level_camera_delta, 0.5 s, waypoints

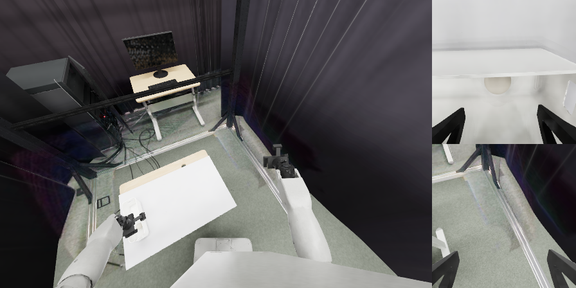R 343 742 421, 7 65 76, 99 -13 1, 90. L -536 1045 81, -1 100 0, 51 0 -86, 73. Base. Camera 1139, 0 82 58, 100 0 0

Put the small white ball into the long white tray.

R500500500500500500499 L500436500501501500517 B499500500
